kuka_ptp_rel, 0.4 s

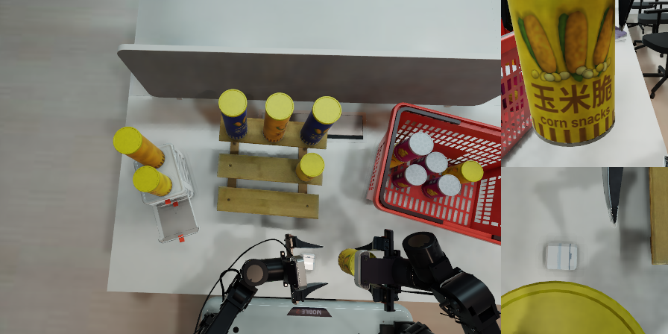R joints 33 91 111 -89 -26 -50, 232 -71 309, 1 54 -84, 100 -5 -2, 67. L joints -32 69 31 34 51 5, 220 12 245, 12 -99 -4, -99 -12 1, 87. Camera 315 193 1079, 19 1 -98, 4 -100 -1

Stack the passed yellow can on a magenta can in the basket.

R: PTP_REL {A1 -13.98, A2 0.03, A3 9.61, A4 -2.53, A5 4.47, A6 11.75}
R: GRIP(25.7)
L: PTP_REL {A1 20.40, A2 -17.47, A3 -9.10, A4 -4.50, A5 1.39, A6 -2.03}
L: GRIP(87.6)
